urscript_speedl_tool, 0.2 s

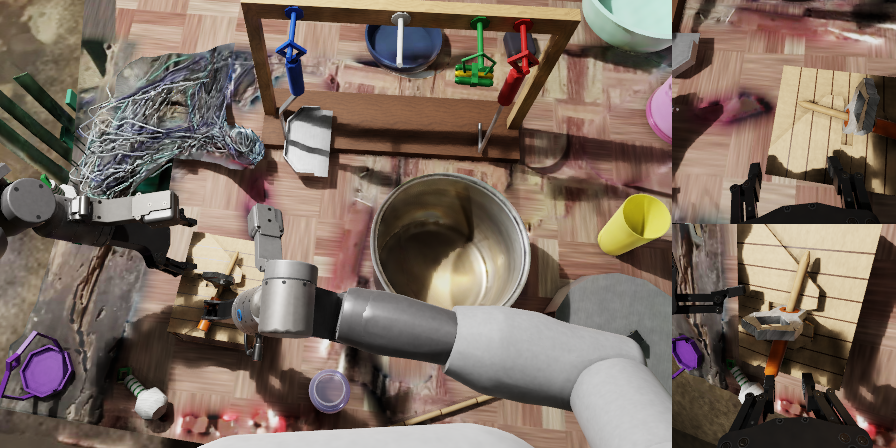R -162 843 174, -44 89 11, 90 44 -2, 26. L -229 863 291, 64 76 7, 8 3 -100, 64. Camera 967, 0 94 35, 100 0 0

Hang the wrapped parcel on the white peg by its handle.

speedl(in_tool([-0.038, 0.103, -0.071, 0.01, 0.66, -0.90]), a=5) # right
rq_move(161) # right
speedl(in_tool([-0.025, 0.087, -0.102, 1.14, 0.12, -0.67]), a=5) # left
rq_move(22) # left
